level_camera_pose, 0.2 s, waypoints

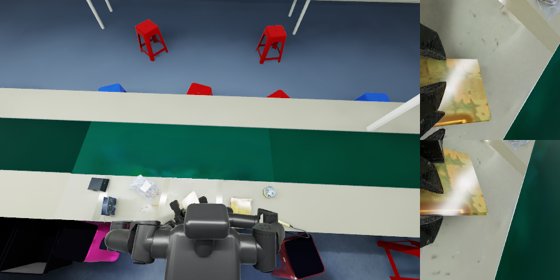R -91 1392 150, -39 79 47, 88 19 43, 34. L -170 1390 115, -1 91 42, 88 -19 44, 34. Camera 1469, 0 90 43, 100 0 0
R477848288461579547588519543034 L458848279499591542588481544034

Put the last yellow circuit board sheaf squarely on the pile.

R503848283467579551594520529033 L486847279510590542593477528033
